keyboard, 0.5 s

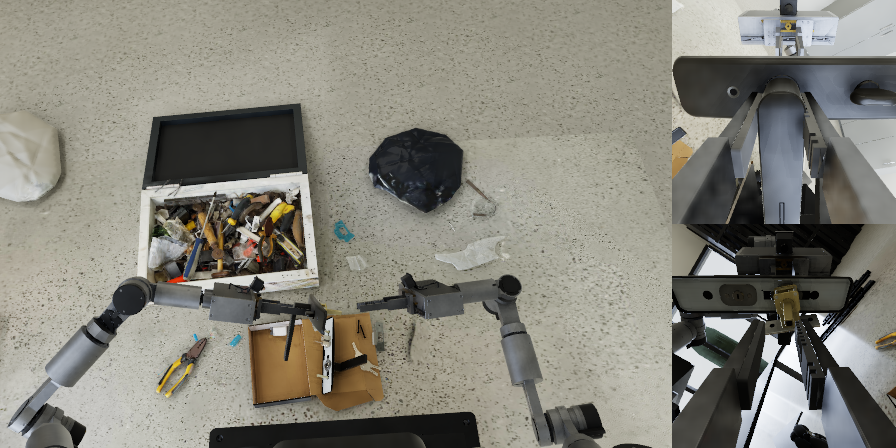R 44 1044 359, -98 -12 -18, -19 84 50, 18. L -80 1031 347, 97 25 -4, 20 -84 -50, 22. Camera 1428, -1 89 46, 100 1 0

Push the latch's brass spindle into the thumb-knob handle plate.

R> d1 r1 w1 L> d5 f12 w25 i2 q3 x22
